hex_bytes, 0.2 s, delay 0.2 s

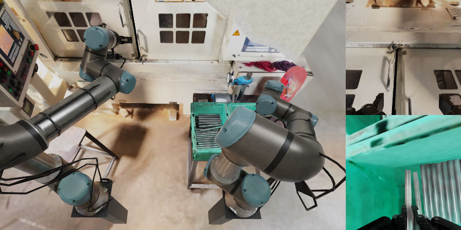R 410 958 453, -10 90 -43, 10 44 89, 10. L -254 647 833, 0 63 78, -100 -1 1, 87. Camera 1044, 1 84 54, 100 -1 0

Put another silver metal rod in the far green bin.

7F5800849800800800FF7800800800800800800006
